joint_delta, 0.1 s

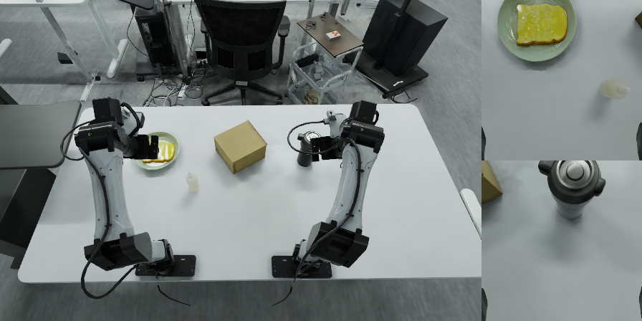R joints -19 81 95 -79 -13 -23, 294 -294 292, 46 8 -88, 12 -99 -2, 98. L joints 14 77 99 -84 5 12, 274 281 319, 47 2 -88, 2 -100 -2, 98. Camera -176 -33 984, 53 1 -85, 1 -100 -1

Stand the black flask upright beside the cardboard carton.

R451559492551388323500
